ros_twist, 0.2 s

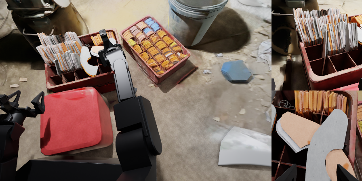R 676 -74 324, 61 33 -72, 46 -89 -1, 47. L 451 227 363, 95 -1 -32, -2 -100 0, 99. Camera 283 -233 931, 32 4 -95, 4 -100 -3

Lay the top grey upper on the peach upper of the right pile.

right_twist: {linear: {x: -0.082, y: -0.037, z: 0.133}, angular: {x: 0.01, y: -0.02, z: 0.01}}
right_gripper: {position: 0.048}
left_twist: {linear: {x: 0.000, y: 0.000, z: 0.000}, angular: {x: 0.00, y: 0.00, z: 0.00}}
left_gripper: {position: 0.099}
